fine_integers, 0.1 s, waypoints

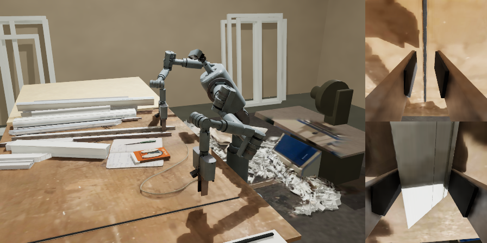R 502 35 15, 1 0 -100, 23 -97 0, 64. L 241 939 76, 1 0 -100, 39 -92 0, 26. Base. Head 24 58. Camera 275 2142 830, 4 -94 -34, -100 -4 0
50216,3520,1508,31180,3596,78,6395,24135,93936,7592,-30802,-6176,-172,2593,0,0,0,4233,10103

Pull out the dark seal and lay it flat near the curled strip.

51380,4639,1511,31146,4023,48,5389,24158,93967,7582,-30793,-6138,-199,2634,-5,-1,2,4181,10061
